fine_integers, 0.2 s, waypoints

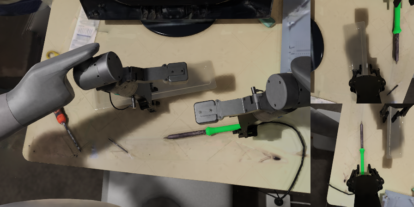R 272 -233 50, -8 34 -94, 98 21 0, 34. L 344 -22 19, 4 -25 -97, -98 -18 0, 31. Camera 147 -195 844, 21 20 -96, 4 -98 -19
27164,-23348,5042,-17839,-22171,-3208,3417,34398,-2154,1857,22681,-18983,2929,3076

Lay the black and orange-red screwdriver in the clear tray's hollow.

27212,-23369,5072,-17847,-22172,-3219,3420,34378,-2144,1830,22702,-18972,2901,3186
